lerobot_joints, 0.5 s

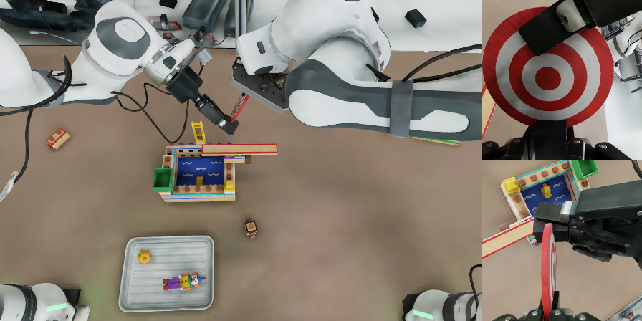R joints 4 10 44 -108 -6 140 -108, 475 -12 354, 24 34 -91, 30 87 40, 5. L joints -36 17 4 -108 -62 108 63, 410 32 299, -45 -71 -54, -69 -11 71, 31. Camera 11 -1 904, 45 0 -89, 2 -100 1
{"right_j1.pos": 4.1, "right_j2.pos": 10.4, "right_j3.pos": 43.9, "right_j4.pos": -108.1, "right_j5.pos": -6.3, "right_j6.pos": 139.8, "right_j7.pos": -108.5, "right_grip.pos": 6, "left_j1.pos": -36.4, "left_j2.pos": 17.3, "left_j3.pos": 4.0, "left_j4.pos": -108.1, "left_j5.pos": -62.3, "left_j6.pos": 107.5, "left_j7.pos": 62.6, "left_grip.pos": 36}

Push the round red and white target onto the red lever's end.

{"right_j1.pos": 4.1, "right_j2.pos": 10.2, "right_j3.pos": 44.2, "right_j4.pos": -108.2, "right_j5.pos": -6.5, "right_j6.pos": 139.9, "right_j7.pos": -108.2, "right_grip.pos": 0, "left_j1.pos": -36.2, "left_j2.pos": 17.4, "left_j3.pos": 4.1, "left_j4.pos": -107.9, "left_j5.pos": -62.1, "left_j6.pos": 107.1, "left_j7.pos": 62.6, "left_grip.pos": 51}
